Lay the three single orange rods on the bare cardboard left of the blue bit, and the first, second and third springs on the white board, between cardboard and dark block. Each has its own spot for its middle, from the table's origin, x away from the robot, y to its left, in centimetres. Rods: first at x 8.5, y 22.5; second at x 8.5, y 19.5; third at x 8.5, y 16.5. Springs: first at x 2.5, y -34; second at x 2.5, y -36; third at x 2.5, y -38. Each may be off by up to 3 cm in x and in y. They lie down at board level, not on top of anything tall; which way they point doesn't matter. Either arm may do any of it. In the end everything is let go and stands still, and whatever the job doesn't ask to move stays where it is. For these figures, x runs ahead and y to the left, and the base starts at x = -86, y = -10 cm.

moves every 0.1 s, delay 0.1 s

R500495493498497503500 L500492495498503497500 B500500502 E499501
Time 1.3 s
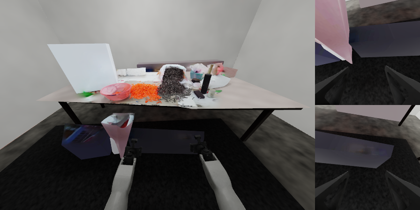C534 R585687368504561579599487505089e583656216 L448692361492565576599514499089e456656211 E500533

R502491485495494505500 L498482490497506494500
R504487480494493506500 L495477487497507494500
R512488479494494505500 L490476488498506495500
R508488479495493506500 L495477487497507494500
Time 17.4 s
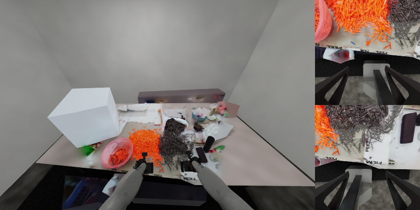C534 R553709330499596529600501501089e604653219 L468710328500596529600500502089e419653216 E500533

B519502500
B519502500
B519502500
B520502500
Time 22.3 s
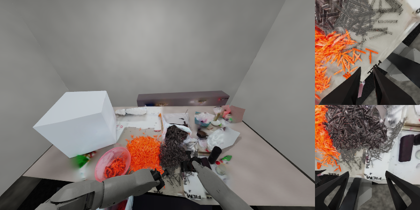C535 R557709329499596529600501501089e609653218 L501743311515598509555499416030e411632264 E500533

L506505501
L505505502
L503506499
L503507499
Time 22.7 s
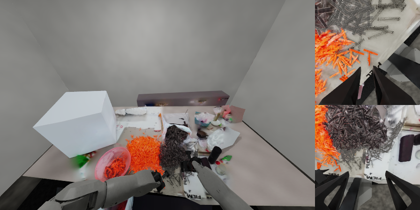C535 R557709329499596529600501501089e609653218 L502746311515598509555500416030e413633264 E500533

L503505499
L502502499
L502500499
hold
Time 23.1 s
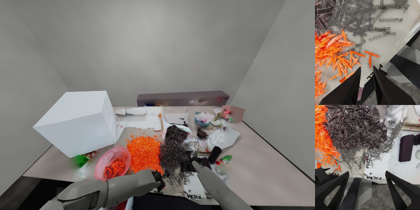C535 R557709329499596529600501501089e609653218 L502747312515598510555500417030e414634265 E500533

hold
L501499499
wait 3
L502509497
L504519494500499500500
L503521494
L503517494
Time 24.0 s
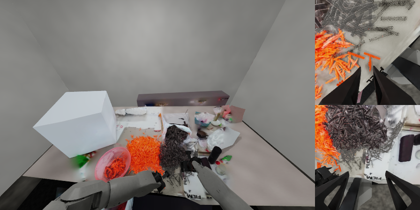C535 R557709329499596529600501501089e609653218 L503752312515598510556500417030e416635264 E500533

L501509499
L499505502
L499501502500500500495e502503495
L500500503501500500495e502503495
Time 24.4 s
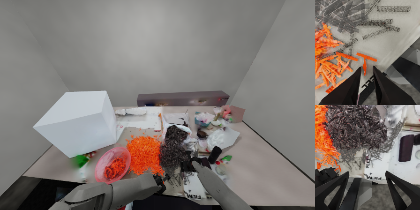C535 R557709329499596529600501501089e609653218 L503756309515598509555499417029e419637263 E500533

L499500502501499501490
L499501496499500501490
L500500497499500500490
L500499501500499500492
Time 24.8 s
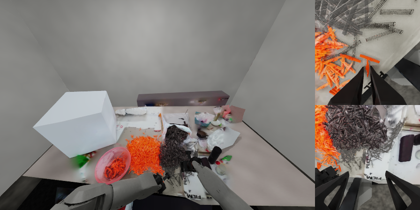C535 R557709329499596529600501501089e609653218 L503756311515598510555500417014e419638263 E500533

L499499501500499500494
L499500500500500500495
L499499500500500500495
L499499501500500500495
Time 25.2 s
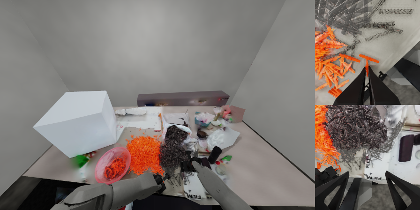C535 R557709329499596529600501501089e609653218 L504756310515598510556500417007e419638262 E500533

L499499501500500500505
L496498501
L493496500
L495489499
L493483500
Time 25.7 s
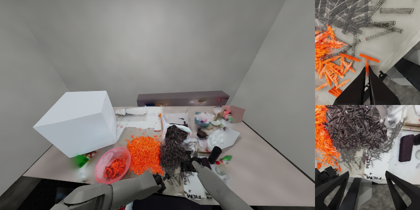C535 R557709329499596529600501501089e609653218 L503756310515598510556500417007e418637262 E500533

L497476500
L499472501
L500480502
L499491502
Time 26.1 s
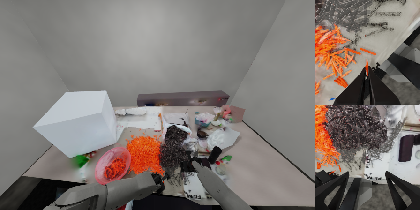C535 R557709329499596529600501501089e609653218 L502748309515598509555499417007e414635262 E500533

L499498500
hold
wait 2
R492506497499493500495 L487492500502497502500
R484513494498486499495 L474485501503495503500
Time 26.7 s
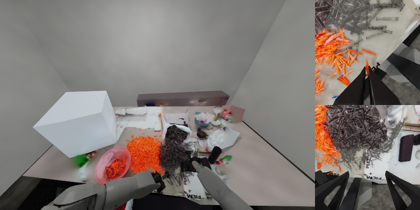C535 R556709329498596529600501503088e610652219 L502746310515598510556501417007e412634261 E500533

R486516496498483498490e535481532 L464484501505491504500
R494513503500484497490e532480535 L459489500506488506500
R496510506501484496490 L462496495506488506500e479493483
R492511504500484496490 L465500493505489505500e482493487
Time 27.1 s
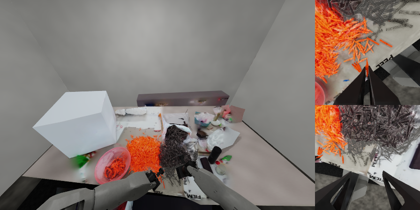C535 R547716324491597524596502527074e619647229 L488740314505598521567512427007e404632255 E500533

R487514500499484498490e515483536 L464500498506489505500
R485513500499483499490e513482538 L463497508508487505500
R489510507500484498490 L462500502507487505500
R493510509501485497490 L464502499507488505500
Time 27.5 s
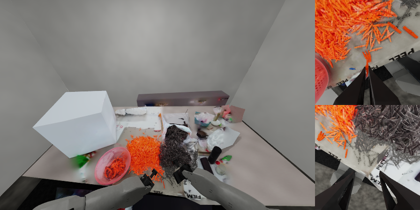C535 R538724320487597518587502550057e624642241 L473740314493595530577525440007e399631249 E500533

R488512504500484497490e502484539 L464503496506488506500e491497486
R483513498499483498490e500482543 L464503496506488506500e493498487
R482514500499482498490e497481546 L464501501507488505500
R483513507500481498490e492481547 L463500505508488505500
